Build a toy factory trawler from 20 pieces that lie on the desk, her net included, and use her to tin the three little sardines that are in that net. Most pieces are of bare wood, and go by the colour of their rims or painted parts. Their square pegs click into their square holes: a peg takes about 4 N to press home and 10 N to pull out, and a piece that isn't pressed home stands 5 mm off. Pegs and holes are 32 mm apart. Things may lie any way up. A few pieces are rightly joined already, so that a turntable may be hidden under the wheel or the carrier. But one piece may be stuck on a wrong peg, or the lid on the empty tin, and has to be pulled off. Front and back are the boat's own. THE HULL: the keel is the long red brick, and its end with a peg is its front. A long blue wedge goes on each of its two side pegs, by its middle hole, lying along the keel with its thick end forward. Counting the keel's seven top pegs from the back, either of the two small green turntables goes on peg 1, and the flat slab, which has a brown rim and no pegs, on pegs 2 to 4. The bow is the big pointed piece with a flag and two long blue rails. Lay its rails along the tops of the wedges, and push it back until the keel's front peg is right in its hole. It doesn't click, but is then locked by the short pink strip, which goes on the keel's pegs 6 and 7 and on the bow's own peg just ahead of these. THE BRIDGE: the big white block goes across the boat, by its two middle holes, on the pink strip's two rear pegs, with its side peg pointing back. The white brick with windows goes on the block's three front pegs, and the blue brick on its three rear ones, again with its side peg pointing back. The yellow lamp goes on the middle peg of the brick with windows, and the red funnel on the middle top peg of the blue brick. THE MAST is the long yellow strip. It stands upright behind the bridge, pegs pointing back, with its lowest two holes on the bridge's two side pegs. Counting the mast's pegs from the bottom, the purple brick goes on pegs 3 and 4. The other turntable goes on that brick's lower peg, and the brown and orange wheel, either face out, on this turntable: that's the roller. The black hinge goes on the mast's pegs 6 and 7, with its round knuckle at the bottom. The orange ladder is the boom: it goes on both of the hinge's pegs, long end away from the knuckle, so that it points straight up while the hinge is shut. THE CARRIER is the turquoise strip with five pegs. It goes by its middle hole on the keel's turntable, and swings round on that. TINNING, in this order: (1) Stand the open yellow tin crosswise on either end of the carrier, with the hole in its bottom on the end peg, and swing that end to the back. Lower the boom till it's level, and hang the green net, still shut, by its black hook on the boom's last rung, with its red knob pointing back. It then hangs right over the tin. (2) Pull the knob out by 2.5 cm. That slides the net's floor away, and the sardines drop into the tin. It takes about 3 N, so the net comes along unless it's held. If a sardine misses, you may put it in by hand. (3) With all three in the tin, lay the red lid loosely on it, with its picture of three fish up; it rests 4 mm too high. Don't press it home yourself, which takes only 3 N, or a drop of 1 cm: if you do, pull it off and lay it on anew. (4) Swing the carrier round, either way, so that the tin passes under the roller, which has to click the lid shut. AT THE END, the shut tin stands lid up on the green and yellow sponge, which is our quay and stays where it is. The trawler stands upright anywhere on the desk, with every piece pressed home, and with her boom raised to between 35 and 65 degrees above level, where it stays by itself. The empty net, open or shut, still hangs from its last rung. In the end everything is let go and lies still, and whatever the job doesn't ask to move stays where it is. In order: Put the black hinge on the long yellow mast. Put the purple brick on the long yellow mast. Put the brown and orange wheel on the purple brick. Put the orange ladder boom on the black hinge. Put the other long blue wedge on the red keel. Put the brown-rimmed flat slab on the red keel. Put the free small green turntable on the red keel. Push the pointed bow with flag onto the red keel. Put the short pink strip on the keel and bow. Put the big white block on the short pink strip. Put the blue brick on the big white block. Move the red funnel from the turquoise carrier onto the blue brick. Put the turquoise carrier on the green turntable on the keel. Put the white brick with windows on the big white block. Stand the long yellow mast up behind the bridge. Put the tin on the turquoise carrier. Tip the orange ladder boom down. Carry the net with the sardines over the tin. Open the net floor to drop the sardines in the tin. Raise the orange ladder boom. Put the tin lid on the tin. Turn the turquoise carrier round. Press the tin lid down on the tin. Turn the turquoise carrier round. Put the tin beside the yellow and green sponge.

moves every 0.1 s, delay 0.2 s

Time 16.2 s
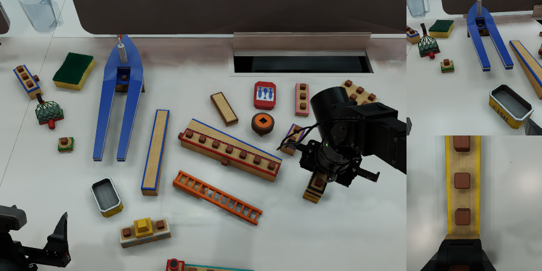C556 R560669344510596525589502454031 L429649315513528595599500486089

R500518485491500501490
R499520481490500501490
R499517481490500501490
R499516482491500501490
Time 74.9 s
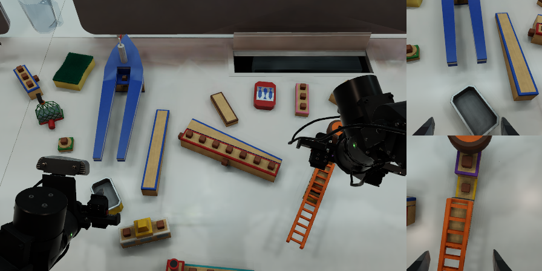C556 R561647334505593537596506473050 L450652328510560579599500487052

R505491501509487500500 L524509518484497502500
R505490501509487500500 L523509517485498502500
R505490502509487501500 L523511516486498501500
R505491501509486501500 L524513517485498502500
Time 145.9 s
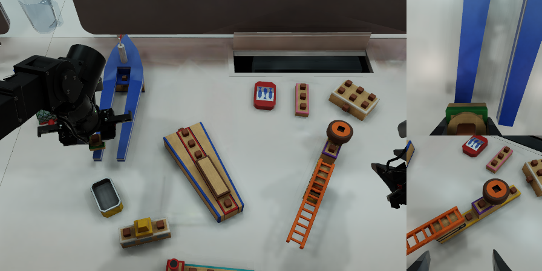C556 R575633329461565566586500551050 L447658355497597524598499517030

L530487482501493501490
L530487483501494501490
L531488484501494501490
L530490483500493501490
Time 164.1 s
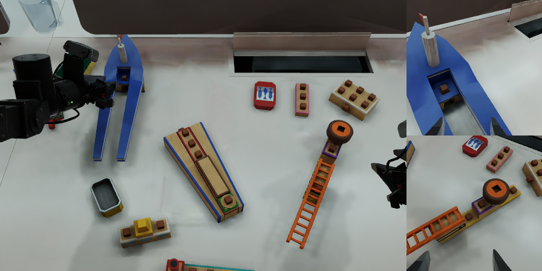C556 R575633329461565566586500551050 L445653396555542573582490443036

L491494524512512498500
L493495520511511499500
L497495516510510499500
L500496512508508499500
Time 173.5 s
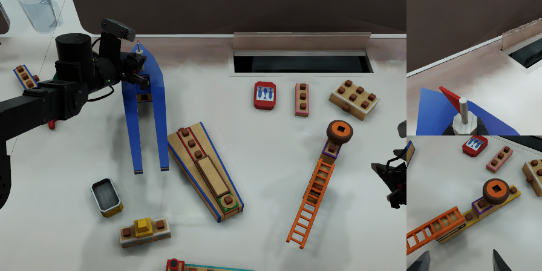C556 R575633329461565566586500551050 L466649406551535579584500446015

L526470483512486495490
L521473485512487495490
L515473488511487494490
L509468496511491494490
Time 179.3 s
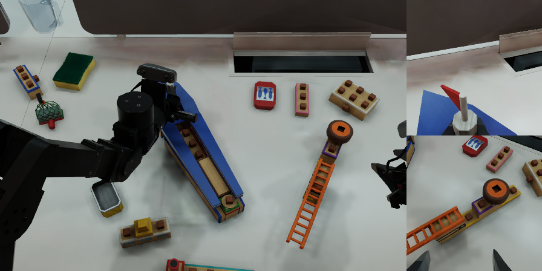C556 R575633329461565566586500551050 L482654390529523593595502470015

L497505500
L497504500
L497504499
L497505499
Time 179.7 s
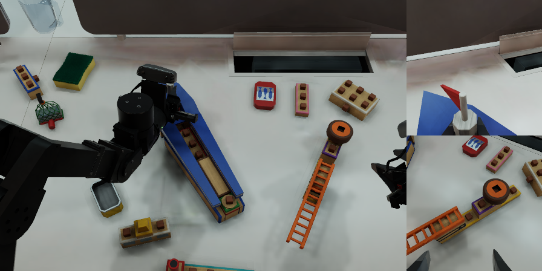C556 R575633329461565566586500551050 L482654390529522593595502470015

L497505500
L497504499
L497504499
L497504500
L497505499
L497504499
L497504499
L497505500
L497504500
L497504499
L497504499
L497504499
L497505499
L497505499
L497504500
L497504500
L497504499
L497504500
L497504500
L499502500501499500490
L500501499502499500490
L499501499503499500490
L499502499
L499504499503499500490
L499505498503499500490
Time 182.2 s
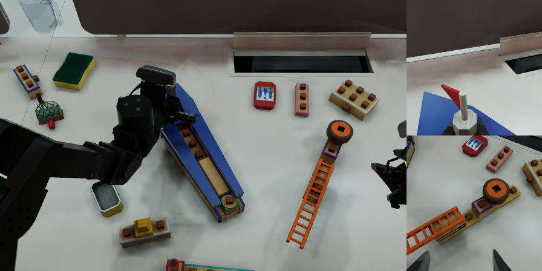C556 R575633329461565566586500551050 L481654390529520594596502470015

L499505498
L499500499502498498490
L500500497
L501500495
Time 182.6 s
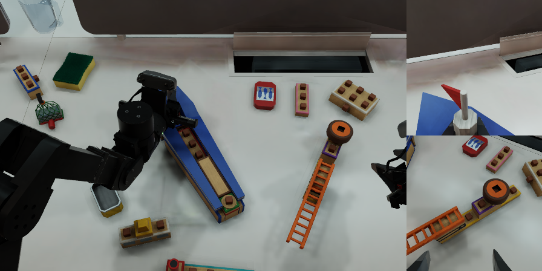C556 R575633329461565566586500551050 L481655389528517594596503471015

L502500494
L504501493
L507502493499502499490
L510503493498504499490
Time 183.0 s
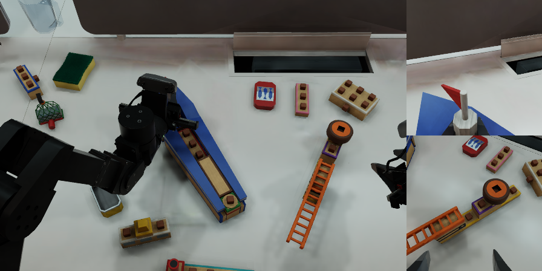C556 R575633329461565566586500551050 L481655388526515595596503473015

L512503492498505499490
L515504491497507499490
L515504492497506499490
L514504493497506499490
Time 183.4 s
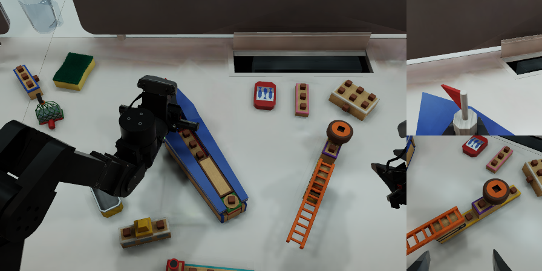C556 R575633329461565566586500551050 L482655387526515595596504473015

L513504494497506499490
L512504494497506499490
L512504494497506499490
L510504495498505499490
L507503496498503499490
L504502498498502499490
L503502498
L503502498
L503502498
L503502498
L503502498
L504502498
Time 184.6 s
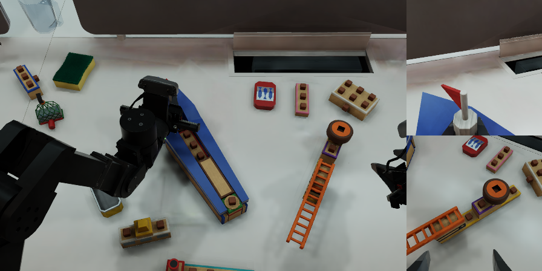C556 R575633329461565566586500551050 L482655387526515595596504473015

L504502498
L503502498
L503501498
L504502498
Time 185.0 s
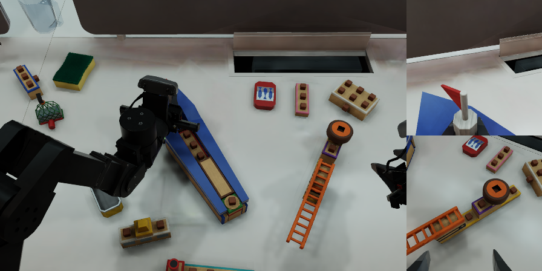C556 R575633329461565566586500551050 L482655387527516595596503472015

L504502498
L503502498
L503502498
L504501499
L504501499
L503502498
L503502498
L504501498
L503501499
L503502498
L504502498
L504502498
L503501499
L503501498
L504501498
L503501499
L506502495500502499490
L509503491501503498490
L513503490500504498490
L516503491499506498490
L514503493499506499490
L512503495499505499490
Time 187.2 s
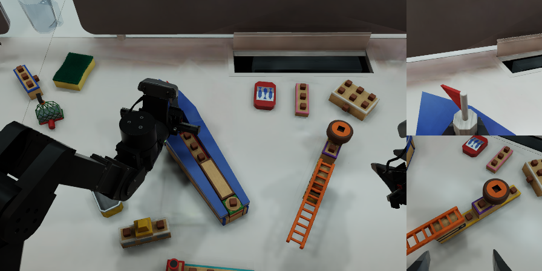C556 R575633329461565566586500551050 L483655385528515595596502471015

L511503495499505499490
L511503495499504499490
L511503495499504499490
L508502497499503500490
L505502498500502500490
L502501499500500500490
L499501500500499499490
L497500501500498499490
L498500501
L498500501
L498501501
L498500501
L498500501
L498500501
L498500501
L498500501
L498500501
hold
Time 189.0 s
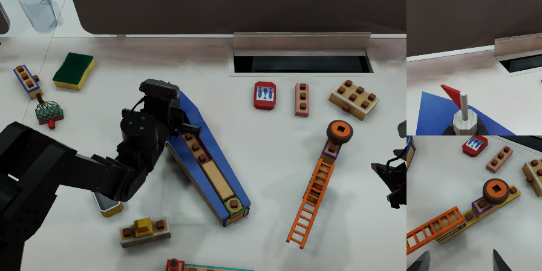C556 R575633329461565566586500551050 L483656385528515595596501471015

L498500501
hold
hold
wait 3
L504500497500501500490
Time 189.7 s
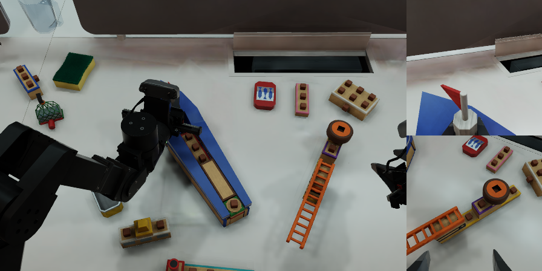C556 R575633329461565566586500551050 L483656385528515595596501472015

L510501492499503500490
L515502490498506500490
L519503489498508500490
L518504491498508500490
L516504492498508500490
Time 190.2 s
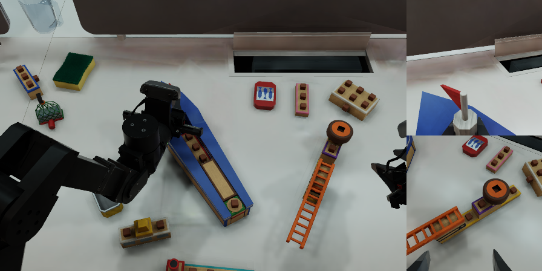C556 R575633329461565566586500551050 L484656384528515595596501472015

L515503492498508500490
L515503492498508500490
L515503492498508500490
L512503494498506500490
L509502495498505500490
L505502497499503500490
L502501498499502500490
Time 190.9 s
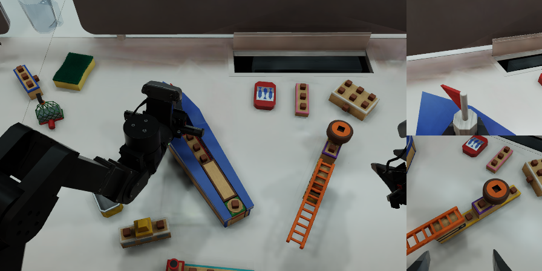C556 R575633329461565566586500551050 L485656384528515595596501471015

L500500499499500500490
L497500501500499500490
L497500501
L498500500
L498500500
L498499500
L498499500
L498500500
L498500500
L498500500
L498500500
L498499500
L498500501
L498500501
L498500500
L498500500
L498499501
L498500501
L498500501
L498500501
L498500500
L498499501
L498499501
L498500501
L498500501
L498500501
L498499501
L498500501500499501522
L498500500499499501522
L498499501500499500517
L496492503502499498500
L496489504504498498500
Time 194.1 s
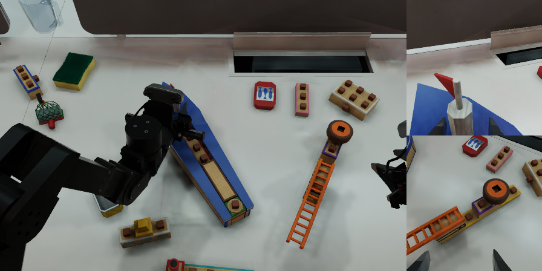C556 R575633329461565566586500551050 L485658383529519594595502470034

L495489505504498498500
L494488505504497498500
L495488505504497498500
L495488505504497498500
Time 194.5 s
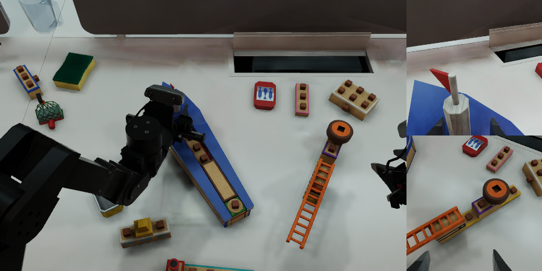C556 R575633329461565566586500551050 L486659382530519594595502469035

L494488505504497498500
L495489505504497498500
L495488505504497498500
L494488505504497498500
L494488505504497498500
L494488505504497498500
L495488505504497498500
L495488505504497498500
L495490505503498499500
L495490504503498499500
L495490504503498499500
L496490504503498498500
L496490504503498498500
L496490504503498499500
L496490504503498499500
L496490504503498499500
L496491504503498498500
L496490504503498498500
L497491504503498499500
L497492503502498499500
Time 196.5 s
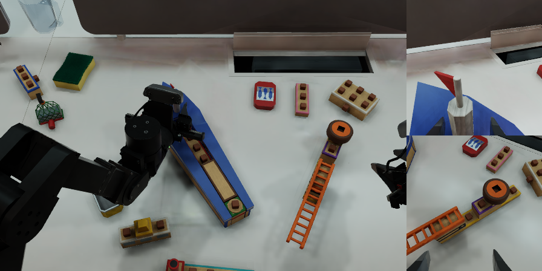C556 R575633329461565566586500551050 L485658383529518594595502470035

L497492503
L498493503
L498493503
R499502506499502500500 L497495495501500500500
R497503513498504500500 L496498487
R495506525496508499482 L493494476500500500500
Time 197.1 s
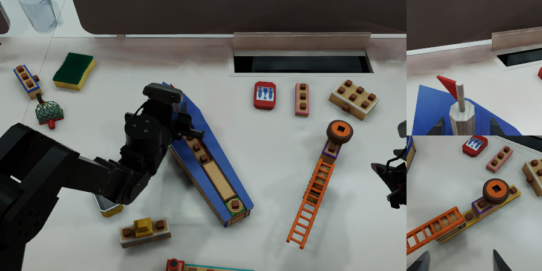C556 R574634330461565565586500551050 L485658382528518594596502471035

R493507533495512498482 L489489469
R496504525497510499489 L490486480502499498500
R497504525497511499500 L484487483501500499500
R495505531496512499500 L477487480498501501500
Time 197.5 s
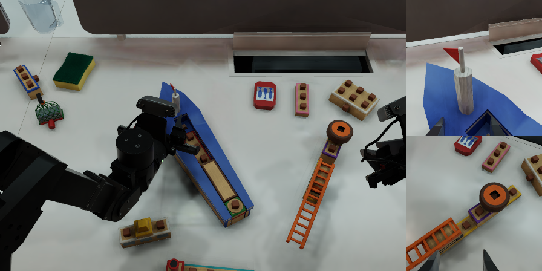C556 R571637339468570564590502543033 L482657372530520593595502469035

R493507536496513499500 L474485477497502501500
R494508536496514499500 L473487478496502502500
R494508537496514498500 L472490478495503503500
R493508536495513498500 L471490479494503503500
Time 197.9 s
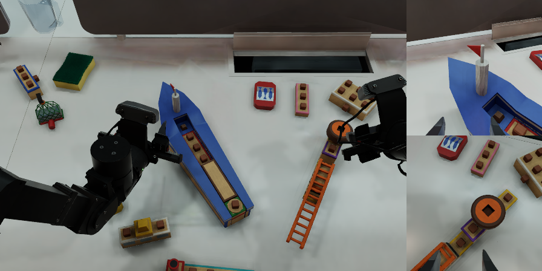C556 R568641350478574563595503530033 L473652364531524592595502467035

R493508536495513499500 L471490479494503503500
R494510534495514499500 L471491479493504503500
R494511532494513499500 L471492479493504504500
R494512532494513498500 L470493479493504504500
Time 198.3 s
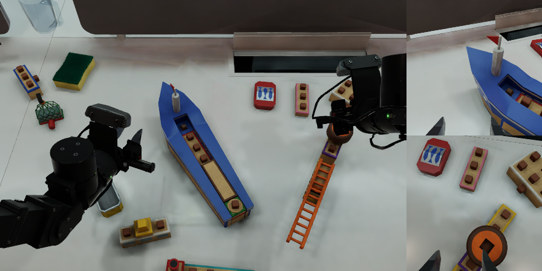C556 R565644363486578561598503518033 L463648357533531589594502465035

R494513533495513498500 L469493479492504504500
R494514531495512498500 L470493480492504504500
R496514529495511499500 L471493480492505504500
R497514527495511499500 L470492480492505504500
